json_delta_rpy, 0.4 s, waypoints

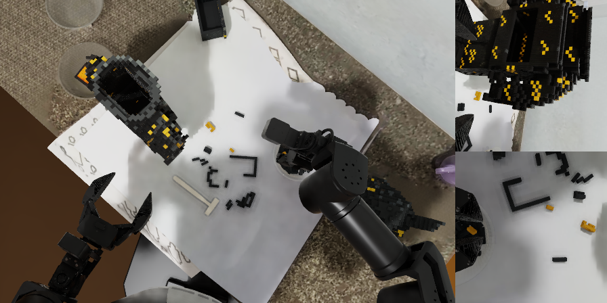R 454 -99 80, 3 28 -96, 100 -9 1, 19. L 262 218 211, 94 -17 -28, -17 -98 2, 92. Camera 292 0 1112, 11 4 -99, 31 -95 0

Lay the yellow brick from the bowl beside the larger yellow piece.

{"right": {"position": {"x": -1.3, "y": -32.1, "z": -4.3}, "rotation": {"roll": 1.8, "pitch": 0.4, "yaw": -9.0}, "grip": 0.23}}
